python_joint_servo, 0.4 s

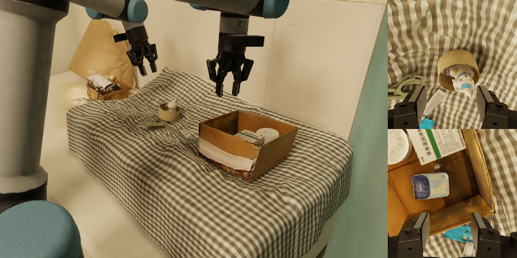R joints -177 -71 83 -96 -92 114, 585 -62 374, -11 -4 -99, -93 36 9, 40. L joints -172 -67 89 -112 -111 -94, 612 357 326, 5 -36 -93, 98 21 -3, 48. Camera -44 -591 699, 60 64 -48, 73 -69 0
right.servo_j([-3.090, -1.234, 1.448, -1.667, -1.609, 1.993])
right.gripper.move(0.040)
left.servo_j([-2.996, -1.173, 1.562, -1.953, -1.942, -1.634])
left.gripper.move(0.048)

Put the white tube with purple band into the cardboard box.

right.servo_j([-2.888, -0.978, 1.241, -1.599, -1.590, 2.311])
left.servo_j([-3.011, -1.199, 1.547, -1.929, -1.882, -1.648])
